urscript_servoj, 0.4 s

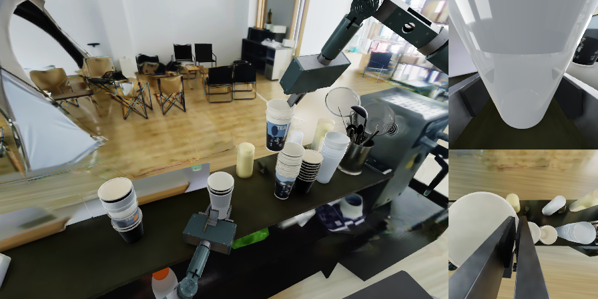R joints 21 39 12 -87 85 93 31, 606 -419 404, 51 2 -86, 7 -100 2, 5. L joints -103 -110 155 -51 105 32 -114, 585 -180 35, 81 -58 -7, -58 -81 0, 62. Torso joints 275. Base. Head -20 35. Camera 99 -19 654, 77 -28 -58, -33 -94 1
servoj([0.3645, 0.6865, 0.2022, -1.5202, 1.4755, 1.6297, 0.5498]) # right
rq_move(240) # right
servoj([-1.8020, -1.9207, 2.7019, -0.8821, 1.8250, 0.5505, -1.9850]) # left
rq_move(57) # left
set_torso([0.275])
set_base([0.000, 0.000, 0.0000])
set_head([-0.3514, 0.6171])

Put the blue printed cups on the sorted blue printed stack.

servoj([0.3995, 0.5575, 0.2155, -1.5002, 1.4912, 1.6737, 0.4784]) # right
rq_move(250) # right
rq_move(65) # left
set_base([0.000, 0.000, -0.0063])
